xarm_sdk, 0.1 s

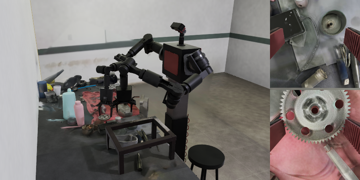R 582 32 25, 12 19 -97, 82 -57 -1, 82. L 508 289 171, -13 -40 -91, -96 27 1, 84. Camera 937 1676 851, -32 -88 -34, -94 34 0
right.set_servo_cartesian([581.5, 32.1, 25.3, -179.5, -13.4, 55.1])
right.set_gripper_position(814)
left.set_servo_cartesian([507.9, 288.6, 171.0, 179.3, -25.1, -105.6])
left.set_gripper_position(831)

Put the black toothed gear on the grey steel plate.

right.set_servo_cartesian([554.9, 49.5, 61.3, -179.9, -13.6, 62.2])
right.set_gripper_position(713)
left.set_gripper_position(850)
